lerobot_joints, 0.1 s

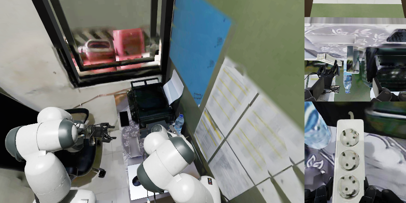R joints 82 32 -54 -147 8 166 86, 455 -206 32, 20 -35 -92, -89 -47 -2, 56. L joints 4 16 10 -140 -82 112 -27, 484 206 138, 25 -86 -45, 96 28 1, 89. Camera -115 -54 1175, 66 0 -75, 2 -100 2
{"right_j1.pos": 81.6, "right_j2.pos": 31.8, "right_j3.pos": -53.9, "right_j4.pos": -146.6, "right_j5.pos": 7.9, "right_j6.pos": 165.8, "right_j7.pos": 86.1, "right_grip.pos": 62, "left_j1.pos": 3.7, "left_j2.pos": 15.7, "left_j3.pos": 10.4, "left_j4.pos": -140.2, "left_j5.pos": -82.4, "left_j6.pos": 112.5, "left_j7.pos": -26.9, "left_grip.pos": 100}

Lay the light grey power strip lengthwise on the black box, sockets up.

{"right_j1.pos": 97.2, "right_j2.pos": 29.4, "right_j3.pos": -64.6, "right_j4.pos": -145.4, "right_j5.pos": 6.3, "right_j6.pos": 155.3, "right_j7.pos": 90.8, "right_grip.pos": 18, "left_j1.pos": 3.9, "left_j2.pos": 14.7, "left_j3.pos": 10.8, "left_j4.pos": -141.2, "left_j5.pos": -81.5, "left_j6.pos": 111.5, "left_j7.pos": -27.0, "left_grip.pos": 100}
